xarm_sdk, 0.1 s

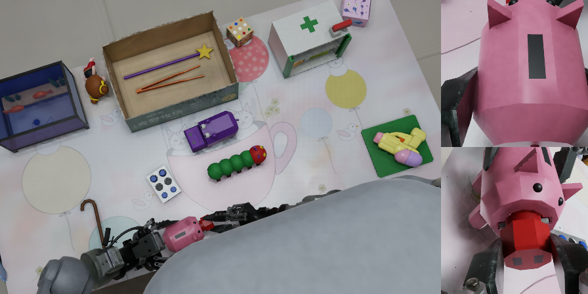R 186 31 55, 27 88 -39, 70 10 71, 34. L 180 101 55, 11 -78 -61, -99 -14 1, 66. Camera 99 33 1221, 21 -7 -97, -31 -95 0
right.set_servo_cartesian([186.0, 31.3, 55.1, 118.9, -36.3, 145.1])
right.set_gripper_position(325)
left.set_servo_cartesian([179.7, 101.1, 55.3, 179.5, -52.3, -81.6])
left.set_gripper_position(638)

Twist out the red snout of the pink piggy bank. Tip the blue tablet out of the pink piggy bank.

right.set_servo_cartesian([187.6, 23.9, 54.5, 119.1, -36.0, 145.0])
right.set_gripper_position(0)
left.set_servo_cartesian([179.7, 101.1, 55.3, 179.5, -52.3, -81.7])
left.set_gripper_position(249)
